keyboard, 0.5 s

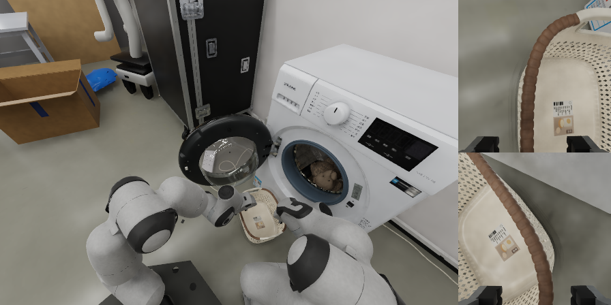R 325 948 371, -29 94 16, 88 33 -35, 49. L 86 944 441, 29 95 14, 91 -32 26, 49. Camera 1105, 2 73 68, 100 -3 0

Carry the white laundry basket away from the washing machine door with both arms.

R> a1 f8 x28 L> d1 f9 x28
